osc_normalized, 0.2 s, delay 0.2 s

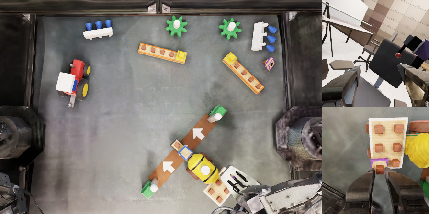R -129 -217 111, 0 0 -100, 69 72 0, 13. L -336 265 205, -85 -51 15, -37 78 51, 64. Camera -6 -8 861, 12 1 -99, 0 -100 -1

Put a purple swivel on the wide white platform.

[0.004, -0.005, -0.019, -0.007, -0.007, -0.007, 1.00, 0.000, 0.000, 0.000, 0.000, 0.000, 0.000, -1.00]
